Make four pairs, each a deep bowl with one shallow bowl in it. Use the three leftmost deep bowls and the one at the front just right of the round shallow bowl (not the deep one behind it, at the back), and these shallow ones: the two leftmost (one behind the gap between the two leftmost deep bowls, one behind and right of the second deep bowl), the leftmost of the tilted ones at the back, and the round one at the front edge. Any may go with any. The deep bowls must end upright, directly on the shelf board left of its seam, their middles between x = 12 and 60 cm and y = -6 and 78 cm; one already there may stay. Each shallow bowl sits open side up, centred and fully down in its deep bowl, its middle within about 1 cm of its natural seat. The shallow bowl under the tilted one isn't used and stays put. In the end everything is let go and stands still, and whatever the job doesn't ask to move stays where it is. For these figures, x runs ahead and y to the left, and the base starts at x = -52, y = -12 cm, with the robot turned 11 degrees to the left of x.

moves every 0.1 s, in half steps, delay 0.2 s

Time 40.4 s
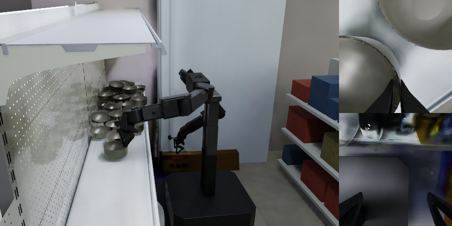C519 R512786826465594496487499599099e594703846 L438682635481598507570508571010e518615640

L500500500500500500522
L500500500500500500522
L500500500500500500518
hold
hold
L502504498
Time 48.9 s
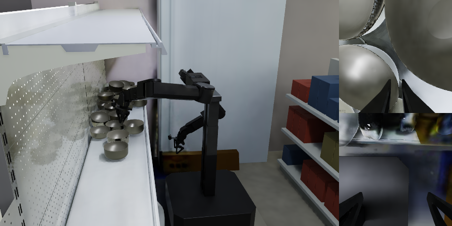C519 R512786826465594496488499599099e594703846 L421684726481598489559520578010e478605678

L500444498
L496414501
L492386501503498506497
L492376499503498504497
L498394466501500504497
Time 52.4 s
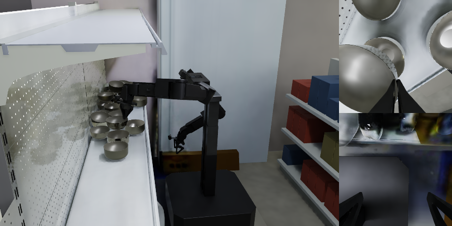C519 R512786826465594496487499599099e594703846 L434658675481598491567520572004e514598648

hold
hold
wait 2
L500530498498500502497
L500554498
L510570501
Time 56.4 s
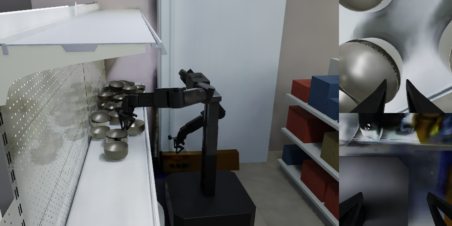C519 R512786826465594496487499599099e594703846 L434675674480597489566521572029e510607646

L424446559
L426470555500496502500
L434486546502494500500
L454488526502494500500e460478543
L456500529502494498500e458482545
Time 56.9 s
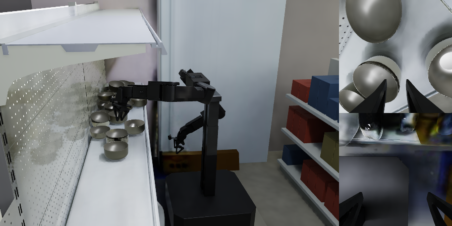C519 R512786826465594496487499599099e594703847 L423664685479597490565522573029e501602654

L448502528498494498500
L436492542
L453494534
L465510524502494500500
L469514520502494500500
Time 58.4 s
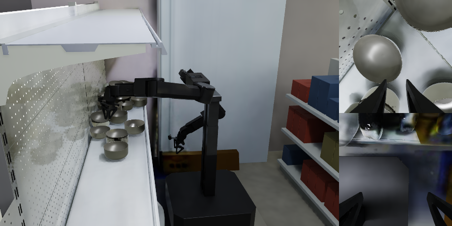C519 R512786826465594496487499599099e594703846 L404668701480597489563521575029e482602673

L492496503
L494498503
L493498505
L493498505e495494511
L496498503
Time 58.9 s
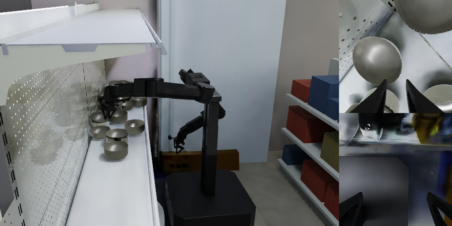C519 R512786826465594496487499599099e594703846 L403669702480597489563521575029e481603674

hold
L499496496
L499498496
L499498496
hold
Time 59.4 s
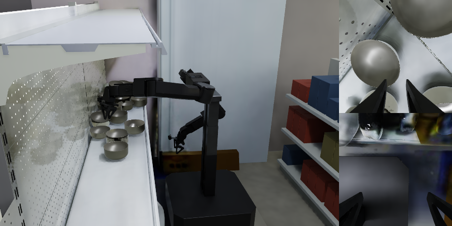C519 R512786826465594496487499599099e594703846 L402669703481598490563520575029e481602675

hold
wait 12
L500522498
L502542498
L507554495499498496500
L509546495499500494500
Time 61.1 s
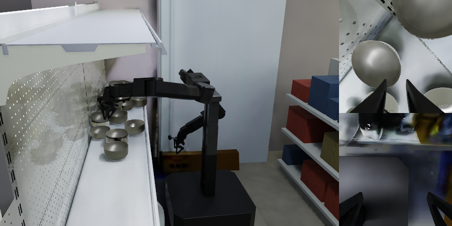C519 R512786826465594496487499599099e594703846 L401669703479597491562520576029e480603675

L508550497499502494500
L504544497
L505542495
L504540497
L504536497e495530493
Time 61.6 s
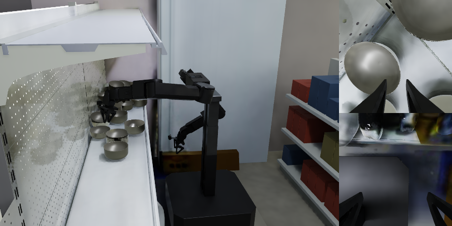C519 R512786826465594496487499599099e594703846 L401675702480598492562519576029e479605675

L502536496e495530493
L504536500
L503530494
L503522494
L505520495
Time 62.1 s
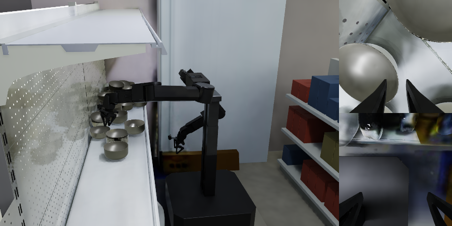C519 R512786826465594496487499599099e594703846 L402680702481598491563520576029e478609675

L505518495
L505518495
L505516495
L505518495
L504514500
L502506500
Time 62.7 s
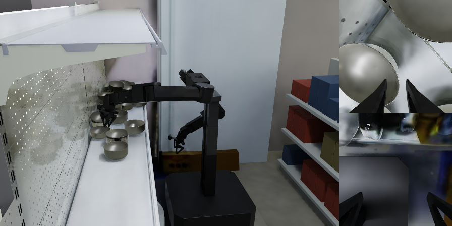C519 R512786826465594496487499599099e594703846 L402682702481598490563520575029e478609675

hold
hold
hold
hold
L500500498500500500471
L500500498500500500471
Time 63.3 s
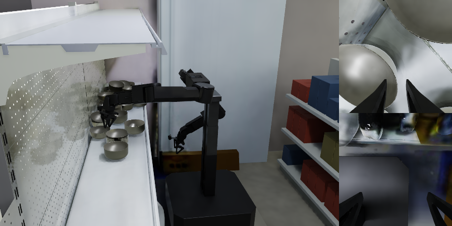C519 R512786826465594496487499599099e594703846 L402683702481598490563519575029e478610675

L500484498500500500484
L500470498
L498440500
L496416501
L489380505501498506499
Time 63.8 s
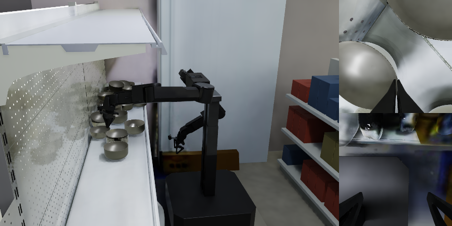C519 R512786826465594496487499599099e594703846 L403682702483598489563519575002e478609675

L489364507503498508499
L499384538503498508499
L509410570501498506499
L521448591e501446540
L525474608500510502499e494454548
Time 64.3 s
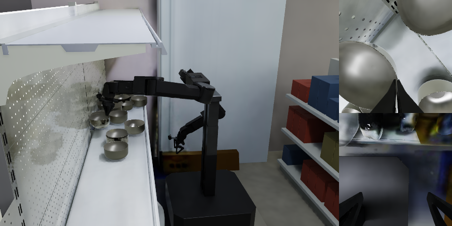C519 R512786826465594496487499599099e594703846 L403661703483598489559519578001e481600675

L527484588496510501499
L526492580498506500499
L526490580
L527484588500506502499
L527482588500508502499e495464552
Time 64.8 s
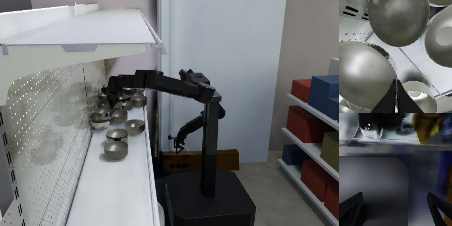C519 R512786826465594496487499599099e594703847 L408658722482598490559519578001e480594683

L527482588500506502499e497464554
L524482580496506503499
L528490582498506500499
L528490580
L526486580
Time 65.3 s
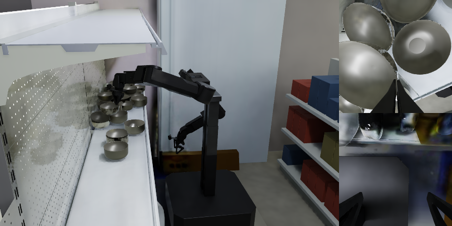C519 R512786826465594496487499599099e594703847 L413658740481598490560519578001e478590693

L521484559500506502499
L517482544e507470537
L515482540e509470537
L511482538495504505499
L514490536
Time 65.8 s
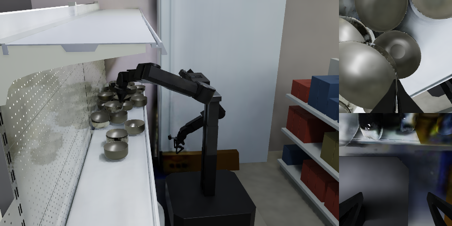C519 R512786826465594496487499599099e594703847 L417658753482598492561517578001e476588701

L513492528
L511490524
L511490524
L511490526
L511488528
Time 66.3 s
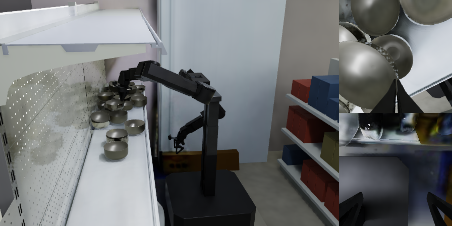C519 R512786826465594496487499599099e594703847 L418657758481598490561519577001e476587706

L511488526
L510488519
L506488513
L507486511
L507486511
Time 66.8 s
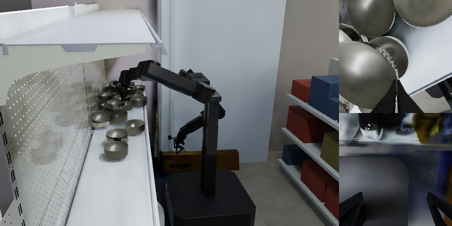C519 R512786826465594496487499599099e594703847 L419658761481598490561520577001e476586708

L507488511
L507488511
L505488509
L503492506
hold
hold
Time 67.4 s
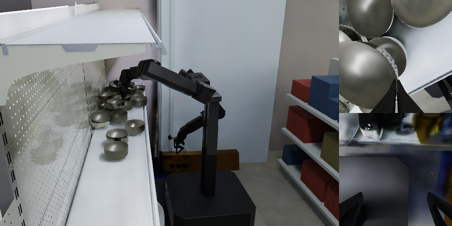C519 R512786826465594496487499599099e594703847 L419656762480598490561520576001e476585709

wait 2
L502530498498500502499
L504556499498500504499
L510574497494502501499
L511562493494500497499
L509558493495500495499
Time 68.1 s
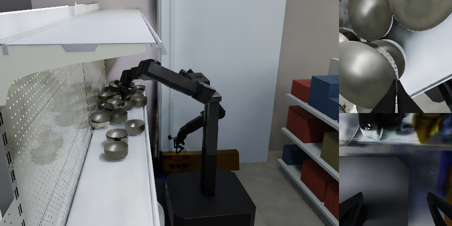C519 R512786826465594496487499599099e594703847 L419659763476597491560522577001e476586709

L501548494
L501550494
L503550494e481538492
L503542494e483536490
L506538497
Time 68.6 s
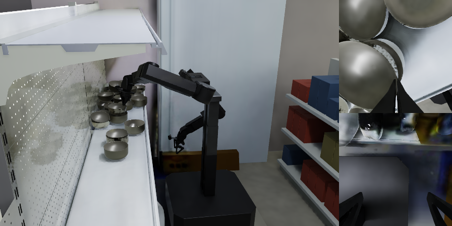C519 R512786826465594496487499599099e594703847 L420667763476596489560524576001e473590710

L502528496
L501526496
L501532494
L501530492
L501524492
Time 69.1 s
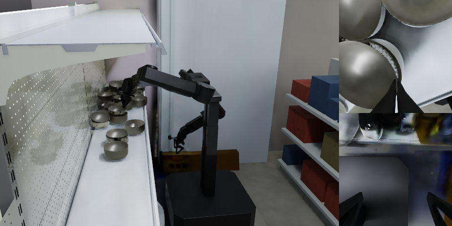C519 R512786826465594496487499599099e594703847 L420672763477597489560523576001e471594710

L499518492
L499518492
L499518492
L499518492
L501514494
L501508496
